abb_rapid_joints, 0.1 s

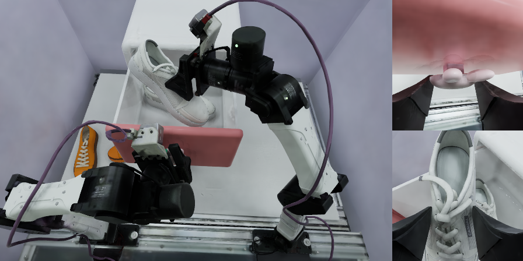R joints 45 107 147 -50 -19 3, 299 69 504, 43 88 -18, 88 -45 -12, 55. L joints -90 78 102 -87 -63 -85, 139 61 373, 89 -21 -42, -4 -92 38, 56. Camera -89 15 894, 52 0 -85, 4 -100 2
T_ROB_R: MoveAbsJ [44.7,107.2,146.7,-49.9,-19.0,3.4], vmax, fine, tool0;
T_ROB_R: g_MoveTo 55.1;
T_ROB_L: MoveAbsJ [-90.0,77.7,101.5,-87.1,-62.9,-84.8], vmax, fine, tool0;
T_ROB_L: g_MoveTo 55.7;

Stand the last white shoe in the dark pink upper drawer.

T_ROB_R: MoveAbsJ [45.5,110.1,147.0,-63.3,-22.9,-3.0], vmax, fine, tool0;
T_ROB_R: g_MoveTo 14.9;
T_ROB_L: g_MoveTo 50.0;
